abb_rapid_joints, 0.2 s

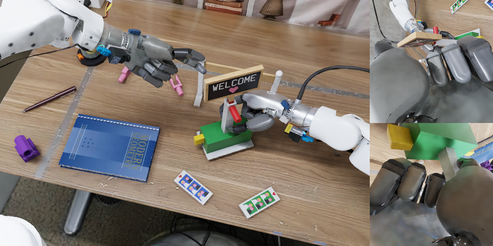R joints -15 -37 -65 -70 -5 30 16, 526 51 99, -30 62 -72, -90 -44 0, 21, tips -42 -149 234, -40 -177 233, -11 -138 135, 9 -142 131, 21 -151 119. L joints -25 75 87 -102 -75 40 -33, 520 133 298, -34 -94 -11, 37 -2 -93, 79, tips -66 127 230, -67 220 229, -18 148 133, 0 151 127, 13 162 117. Camera 28 57 903, 51 11 -86, 20 -98 0
T_ROB_R: MoveAbsJ [-14.8,-37.1,-65.3,-69.8,-4.6,29.9,16.2], vmax, fine, tool0;
T_ROB_R: g_MoveTo 21.0;
T_ROB_R: Set_thumb [-41.7,-149.0,233.6];
T_ROB_R: Set_index [-39.7,-177.0,232.6];
T_ROB_R: Set_middle [-11.4,-138.4,135.3];
T_ROB_R: Set_ring [9.3,-141.5,131.1];
T_ROB_R: Set_little [21.2,-150.9,118.9];
T_ROB_L: MoveAbsJ [-25.2,74.6,87.5,-102.4,-75.1,40.1,-32.7], vmax, fine, tool0;
T_ROB_L: g_MoveTo 78.6;
T_ROB_L: Set_thumb [-66.4,127.4,230.2];
T_ROB_L: Set_index [-66.6,219.7,228.9];
T_ROB_L: Set_middle [-18.1,147.6,132.8];
T_ROB_L: Set_ring [-0.4,150.7,127.1];
T_ROB_L: Set_little [13.2,161.9,117.1];

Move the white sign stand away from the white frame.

T_ROB_R: MoveAbsJ [-14.6,-40.0,-63.7,-71.1,-2.6,31.6,16.6], vmax, fine, tool0;
T_ROB_R: g_MoveTo 0.0;
T_ROB_R: Set_middle [-11.3,-138.3,135.5];
T_ROB_L: g_MoveTo 80.8;
T_ROB_L: Set_thumb [-66.3,127.6,230.3];
T_ROB_L: Set_index [-66.5,219.5,228.9];
T_ROB_L: Set_middle [-18.0,147.5,132.9];
T_ROB_L: Set_little [13.1,162.0,117.1];
